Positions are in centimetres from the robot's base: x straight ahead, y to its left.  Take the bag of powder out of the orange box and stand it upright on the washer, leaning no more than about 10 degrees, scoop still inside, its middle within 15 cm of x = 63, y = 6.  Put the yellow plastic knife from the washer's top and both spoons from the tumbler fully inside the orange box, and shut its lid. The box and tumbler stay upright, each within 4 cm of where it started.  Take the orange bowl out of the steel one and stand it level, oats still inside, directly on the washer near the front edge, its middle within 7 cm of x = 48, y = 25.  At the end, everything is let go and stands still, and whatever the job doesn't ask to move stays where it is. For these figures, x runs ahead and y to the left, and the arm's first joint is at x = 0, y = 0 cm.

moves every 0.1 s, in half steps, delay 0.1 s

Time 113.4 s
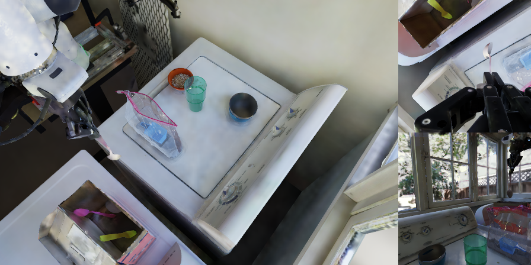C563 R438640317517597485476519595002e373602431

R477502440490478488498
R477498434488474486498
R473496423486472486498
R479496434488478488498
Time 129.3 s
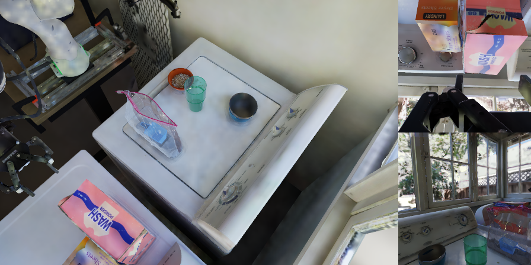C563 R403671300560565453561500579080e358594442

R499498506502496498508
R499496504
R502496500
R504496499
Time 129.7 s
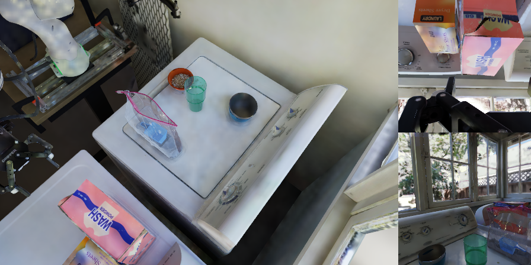C563 R402671301561565454560499580084e357594442

R504498499
hold
hold
hold
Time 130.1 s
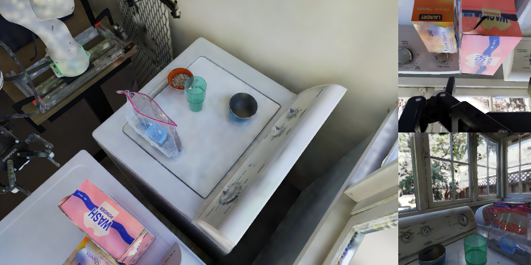C563 R403671301561565455560499580084e357594442

hold
hold
hold
hold
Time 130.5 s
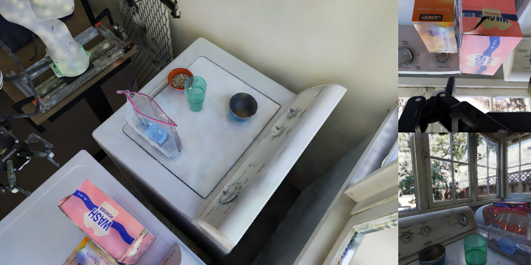C563 R403671301561565455560499580084e357594442

hold
hold
hold
hold
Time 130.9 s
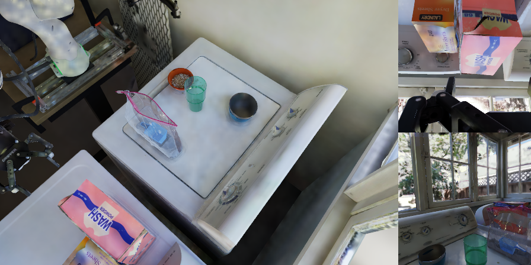C563 R403671301561565455560499580084e357594442

hold
hold
hold
hold
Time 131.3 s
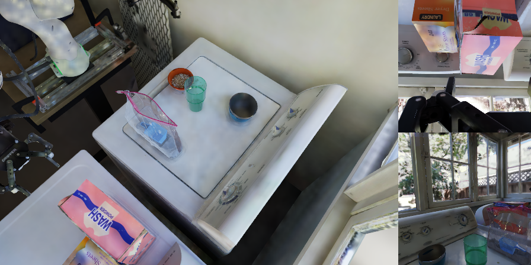C563 R403671301561565454560499580084e357594442

done
